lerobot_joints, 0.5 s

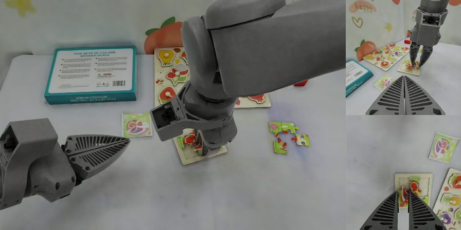R joints 16 -13 -125 -89 41 -47 43, 531 -48 32, 12 -7 -99, 95 29 9, 26. L joints 95 34 -5 -117 -11 33 -56, 503 115 99, 47 -74 -48, -84 -54 0, 0. Camera 256 45 584, 54 -5 -84, -4 -100 3
{"right_j1.pos": 15.8, "right_j2.pos": -13.3, "right_j3.pos": -124.5, "right_j4.pos": -88.5, "right_j5.pos": 41.3, "right_j6.pos": -46.7, "right_j7.pos": 43.4, "right_grip.pos": 22, "left_j1.pos": 94.6, "left_j2.pos": 34.0, "left_j3.pos": -4.8, "left_j4.pos": -116.8, "left_j5.pos": -11.1, "left_j6.pos": 32.7, "left_j7.pos": -56.4, "left_grip.pos": 0}

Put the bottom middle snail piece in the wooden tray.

{"right_j1.pos": 14.9, "right_j2.pos": -13.0, "right_j3.pos": -124.5, "right_j4.pos": -87.9, "right_j5.pos": 41.0, "right_j6.pos": -46.6, "right_j7.pos": 43.0, "right_grip.pos": 20, "left_j1.pos": 94.6, "left_j2.pos": 34.0, "left_j3.pos": -4.8, "left_j4.pos": -116.8, "left_j5.pos": -11.1, "left_j6.pos": 32.7, "left_j7.pos": -56.4, "left_grip.pos": 0}
